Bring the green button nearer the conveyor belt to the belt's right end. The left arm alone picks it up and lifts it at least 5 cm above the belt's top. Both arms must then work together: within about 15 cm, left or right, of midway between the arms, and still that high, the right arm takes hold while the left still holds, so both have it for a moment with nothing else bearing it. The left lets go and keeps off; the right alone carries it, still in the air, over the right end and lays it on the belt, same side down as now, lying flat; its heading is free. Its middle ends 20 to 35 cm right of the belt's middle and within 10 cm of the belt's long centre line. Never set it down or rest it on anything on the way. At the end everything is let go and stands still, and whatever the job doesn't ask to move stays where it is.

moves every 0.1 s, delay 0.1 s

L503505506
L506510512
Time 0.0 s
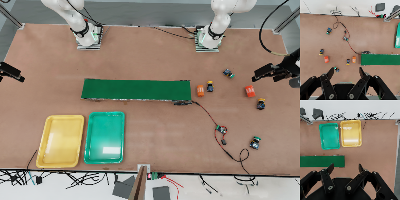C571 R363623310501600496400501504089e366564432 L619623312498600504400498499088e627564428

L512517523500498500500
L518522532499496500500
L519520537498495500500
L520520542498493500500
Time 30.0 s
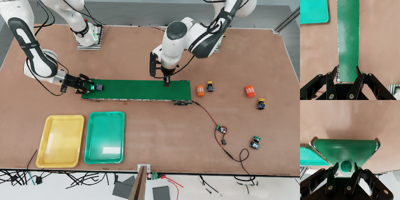C571 R404712343571570499501501600070e363572417 L525675339500600500502500600069e603570423

hold
hold
hold
hold
hold
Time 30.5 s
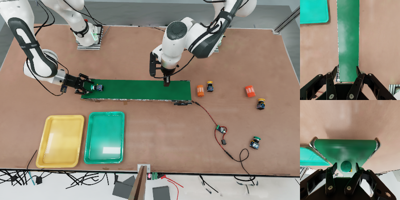C571 R404712343571570499501500600070e363572417 L525675339500600500502500600069e603570423

hold
hold
R495493500
R489487500
R479473501
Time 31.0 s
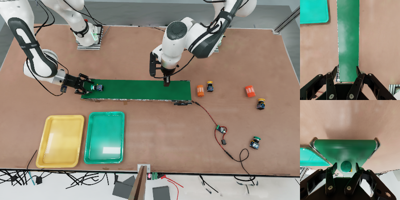C571 R403711343571571499501499600070e363571418 L525675339500600500502500600069e603570423

R471460501
R470449502
R472443502
R480451503
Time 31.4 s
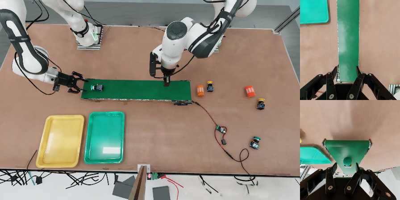C571 R395700342571570500501499600070e362568424 L525675339500600500502500600069e603570423

R488460504
R495477505
R499490506
R500498507
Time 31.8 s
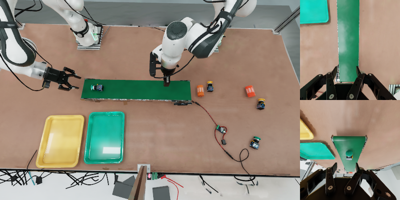C571 R392690341571571499502500600070e362565431 L525675339500600500502500600069e603570423

R500502507
R500501506
R500499504
R500498502
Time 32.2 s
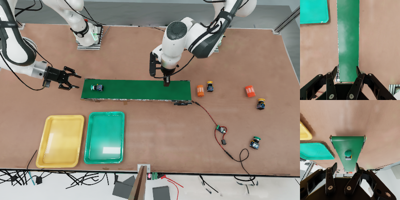C571 R392691343571570499502499600070e362564431 L525675339500600500502500600069e603570423

R501497500
R501497500
hold
hold
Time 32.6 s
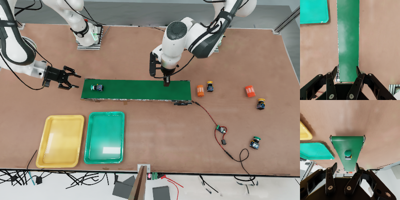C571 R392690343571570499502499600070e362564432 L525675339500600500502500600069e603570423

hold
hold
hold
hold
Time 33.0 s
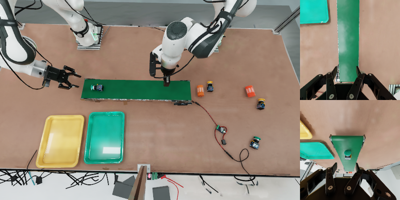C571 R392690343571570499502500600070e362564432 L525675339500600500502500600069e603570423

hold
hold
hold
hold
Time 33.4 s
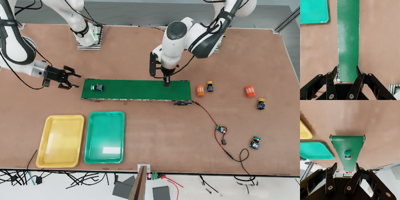C571 R392690343571570499501500600070e362564432 L525675339500600500502500600069e603570423

hold
hold
hold
hold
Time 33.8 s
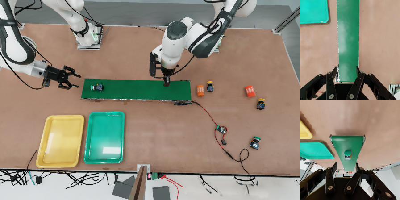C571 R392690343571570499501500600070e362564432 L525675339500600500502500600069e603570423

hold
hold
hold
hold
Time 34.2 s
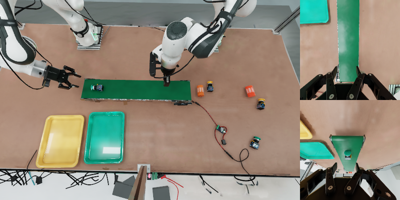C571 R392690343571570499501500600070e362564432 L525675339500600500502500600069e603570423

done
